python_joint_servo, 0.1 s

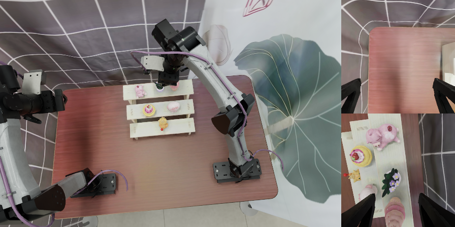R joints 33 123 139 -91 -13 -48, 350 -32 256, 8 32 -94, 99 -13 4, 54. L joints 13 75 91 -80 6 11, 273 354 309, 46 -1 -89, 1 -100 1, 90. Camera -31 -33 941, 32 -2 -95, -10 -100 -1
right.servo_j([0.584, 2.150, 2.421, -1.589, -0.226, -0.834])
right.gripper.move(0.054)
left.servo_j([0.231, 1.309, 1.595, -1.398, 0.110, 0.193])
left.gripper.move(0.090)

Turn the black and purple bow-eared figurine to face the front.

right.servo_j([0.580, 2.172, 2.438, -1.606, -0.245, -0.846])
